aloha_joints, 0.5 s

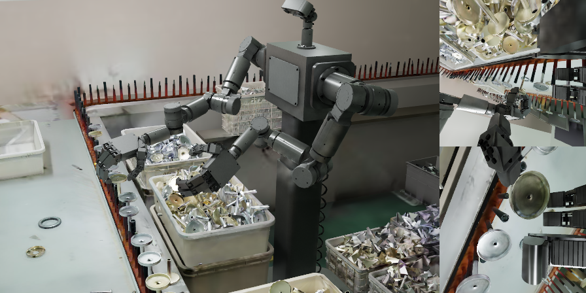R joints -52 113 -121 42 95 18 72, 687 -95 227, 13 -2 -99, -98 15 -13, 51, tips -58 -63 139, -75 -127 142, -47 -137 137, -6 -90 64. L joints -102 -110 -35 83 -121 90 -146, 470 82 298, 48 -88 -6, 48 32 -82, 89, tips -59 64 141, -77 162 130, -57 190 129, -11 105 32. Camera 940 1680 986, -32 -88 -34, -94 34 0
[-1.786, -1.914, -0.615, 1.447, -2.113, 1.566, -2.553, 0.69, -0.059, 0.064, 0.141, -0.077, 0.162, 0.130, -0.057, 0.190, 0.129, -0.011, 0.105, 0.032, -0.912, 1.978, -2.110, 0.728, 1.661, 0.315, 1.252, 0.41, -0.058, -0.063, 0.139, -0.075, -0.127, 0.142, -0.047, -0.137, 0.137, -0.006, -0.090, 0.064]

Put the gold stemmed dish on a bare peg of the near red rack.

[-1.786, -1.914, -0.615, 1.447, -2.113, 1.566, -2.553, 0.72, -0.059, 0.064, 0.140, -0.077, 0.161, 0.130, -0.057, 0.190, 0.129, -0.011, 0.105, 0.032, -0.897, 2.017, -2.076, 0.610, 1.376, 0.321, 1.513, 0.37, -0.058, -0.063, 0.139, -0.075, -0.127, 0.142, -0.047, -0.137, 0.137, -0.006, -0.090, 0.064]
